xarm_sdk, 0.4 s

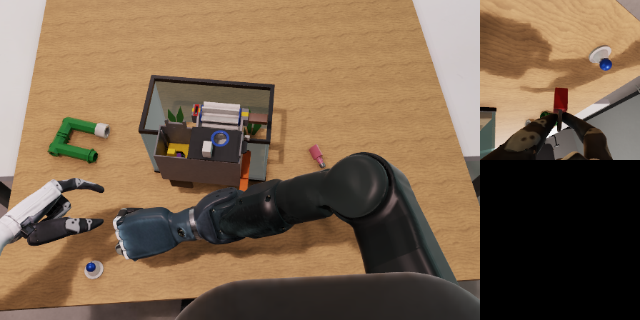R 364 228 97, 43 52 -73, -54 80 25, 2, tips 11 102 171, 12 129 179, -3 97 122, -22 100 124, -41 101 123. L 370 240 233, 7 -85 -52, 100 8 0, 45, tips -10 91 176, -11 150 186, 4 98 123, 23 100 124, 41 103 123. Camera 109 34 886, 45 -2 -89, -5 -100 0
right.set_servo_cartesian([364.4, 228.2, 96.9, 161.0, 39.0, -158.1])
right.set_gripper_position(19)
right.move_thumb(10.8, 101.9, 171.0)
right.move_index(11.5, 129.0, 179.4)
right.move_middle(-3.1, 97.0, 122.2)
right.move_ring(-22.5, 99.6, 124.1)
right.move_little(-41.1, 101.2, 123.5)
left.set_servo_cartesian([370.2, 239.7, 232.8, 179.5, 58.9, 94.0])
left.set_gripper_position(391)
left.move_thumb(-9.8, 90.8, 176.0)
left.move_index(-10.5, 150.0, 186.4)
left.move_middle(3.7, 98.0, 122.8)
left.move_ring(23.0, 100.4, 123.9)
left.move_little(41.5, 102.7, 123.2)

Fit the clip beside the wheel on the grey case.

right.set_servo_cartesian([371.5, 191.6, 113.6, 145.7, 29.7, -176.7])
right.set_gripper_position(0)
right.move_index(11.5, 128.9, 179.4)
right.move_little(-41.1, 101.2, 123.4)
left.set_servo_cartesian([364.5, 218.4, 213.4, 200.6, 73.2, 119.8])
left.set_gripper_position(372)
left.move_thumb(-9.8, 91.2, 176.0)
left.move_index(-10.5, 149.5, 186.4)
left.move_little(41.4, 102.8, 123.0)
